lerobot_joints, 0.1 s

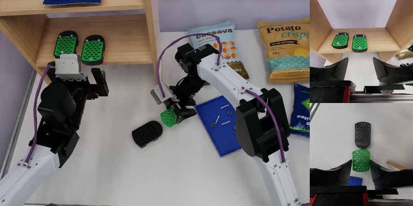R joints 29 140 122 -77 -46 -95, 353 3 66, -40 59 -70, 84 54 -2, 60. L joints -14 70 39 24 -12 -2, 400 244 244, 99 -2 -11, -2 -100 1, 83. Camera -14 -12 852, 46 9 -88, 4 -100 -8
{"right_j1.pos": 29.2, "right_j2.pos": 140.4, "right_j3.pos": 122.1, "right_j4.pos": -77.0, "right_j5.pos": -45.8, "right_j6.pos": -95.1, "right_grip.pos": 68, "left_j1.pos": -13.9, "left_j2.pos": 69.6, "left_j3.pos": 39.1, "left_j4.pos": 23.6, "left_j5.pos": -12.3, "left_j6.pos": -1.6, "left_grip.pos": 95}

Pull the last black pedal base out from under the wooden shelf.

{"right_j1.pos": 29.6, "right_j2.pos": 140.3, "right_j3.pos": 121.9, "right_j4.pos": -76.4, "right_j5.pos": -45.4, "right_j6.pos": -94.6, "right_grip.pos": 22, "left_j1.pos": -13.9, "left_j2.pos": 69.6, "left_j3.pos": 39.1, "left_j4.pos": 23.6, "left_j5.pos": -12.4, "left_j6.pos": -1.6, "left_grip.pos": 94}
